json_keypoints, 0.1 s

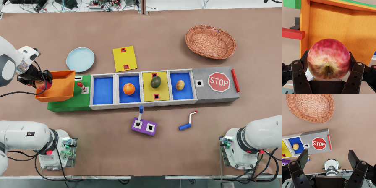R 529 -562 483, -11 0 -99, -12 -99 1, 85. L 268 523 253, -2 0 -100, 22 -98 0, 68. Camera -80 9 1036, 34 2 -94, -1 -100 -2
{"right": {"points": [542.1, -562.3, 602.5, 535.0, -510.1, 482.6, 522.0, -613.9, 483.9]}, "left": {"points": [270.8, 523.3, 373.0, 277.6, 480.5, 252.9, 258.4, 566.0, 253.3]}}

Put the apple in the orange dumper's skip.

{"right": {"points": [542.1, -562.3, 602.5, 535.1, -509.7, 482.7, 522.0, -614.3, 483.9]}, "left": {"points": [254.4, 530.1, 351.3, 259.1, 506.5, 231.3, 250.1, 553.8, 231.3]}}
